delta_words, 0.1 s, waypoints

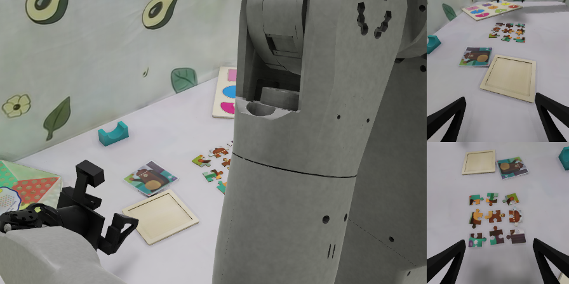R 92 738 1056, -59 68 -43, -54 7 84, 89. L -175 763 793, 56 45 70, 78 0 -62, 89. Camera 823, 0 61 80, 100 0 0

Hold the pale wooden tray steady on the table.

R right 5 down 4 near 4 tipaway 0 close 39 L right 2 down 2 away 2 tipaway 0 close 41
